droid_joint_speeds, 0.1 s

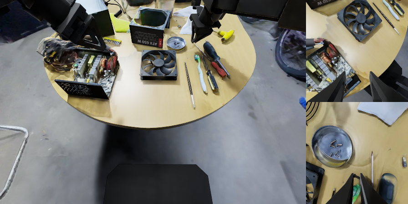R joints -84 23 102 -59 -105 -14 62, 719 -144 47, 13 19 -97, 32 -94 -14, 11. L joints 77 -56 -73 114 97 13 -69, 522 169 178, 17 -45 -88, -68 -69 23, 39. Torso joints 120. Base. Camera 219 25 407, 50 0 -87, 0 -100 0

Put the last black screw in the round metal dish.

[0.04, -0.05, -0.06, 0.11, -0.02, 0.07, -0.12, 1.00, 0.00, 0.00, 0.00, 0.00, 0.00, 0.00, 0.00, 0.60, 0.000, 0.000, 0.000, 0.00]
